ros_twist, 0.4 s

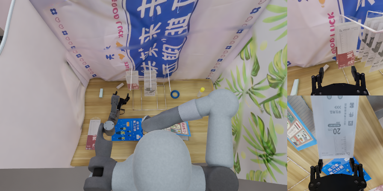R 231 24 125, -1 -4 -100, -84 54 -1, 67. L 466 224 194, 95 -14 -27, -15 -99 -2, 71. Camera 35 54 1211, 39 2 -92, 5 -100 -1

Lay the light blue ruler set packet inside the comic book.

right_twist: {linear: {x: -0.024, y: 0.020, z: -0.106}, angular: {x: 0.00, y: -0.01, z: 0.12}}
right_gripper: {position: 0.054}
left_twist: {linear: {x: 0.000, y: 0.000, z: 0.000}, angular: {x: 0.00, y: 0.00, z: 0.00}}
left_gripper: {position: 0.071}
